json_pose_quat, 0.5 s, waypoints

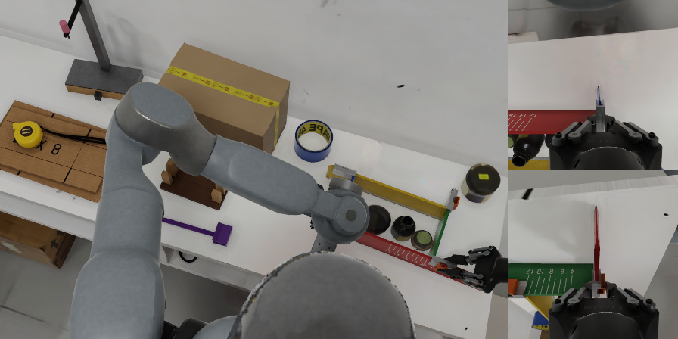R 423 -221 57, 5 71 -71, -100 6 0, 21. L 416 18 57, 26 -2 -97, 6 100 0, 13. Camera -80 18 1300, 42 15 -90, 34 -94 0
{"right": {"position": [0.423, -0.221, 0.057], "rotation": [0.280, -0.633, 0.673, 0.261], "gripper": 0.021}, "left": {"position": [0.416, 0.018, 0.057], "rotation": [0.132, 0.029, 0.991, -0.005], "gripper": 0.013}}

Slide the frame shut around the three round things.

{"right": {"position": [0.423, -0.207, 0.057], "rotation": [0.281, -0.634, 0.671, 0.262], "gripper": 0.000}, "left": {"position": [0.416, 0.019, 0.057], "gripper": 0.000}}
